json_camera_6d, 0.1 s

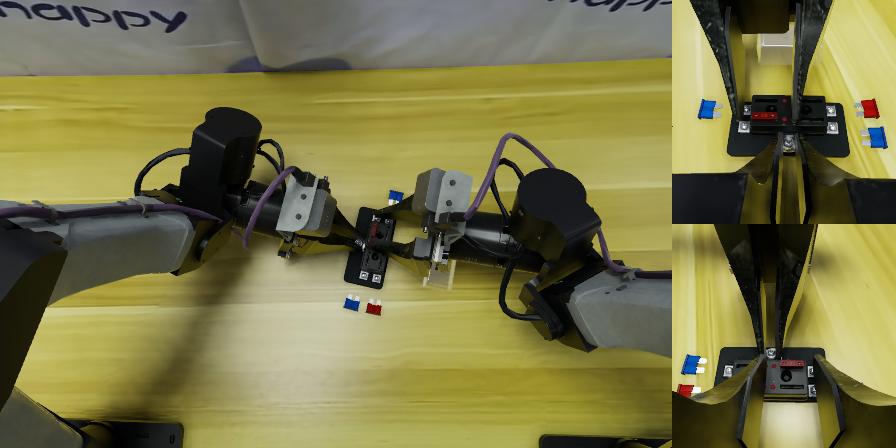R 53 8 578, -95 -15 28, 22 -95 23, 38. L 24 21 593, 95 26 14, -23 95 -23, 10. Camera 605, -2 -23 -97
{"right": {"position": [0.053, 0.008, 0.578], "rotation": [-0.233, -0.284, -0.930, 0.219, -0.947, 0.234], "gripper": 0.038}, "left": {"position": [0.024, 0.021, 0.593], "rotation": [0.197, -0.186, -0.963, -0.225, 0.947, -0.229], "gripper": 0.010}}

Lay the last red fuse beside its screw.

{"right": {"position": [0.053, 0.007, 0.578], "rotation": [-0.231, -0.284, -0.930, 0.219, -0.947, 0.235], "gripper": 0.038}, "left": {"position": [0.019, 0.024, 0.604], "rotation": [0.241, -0.218, -0.946, -0.192, 0.945, -0.266], "gripper": 0.000}}
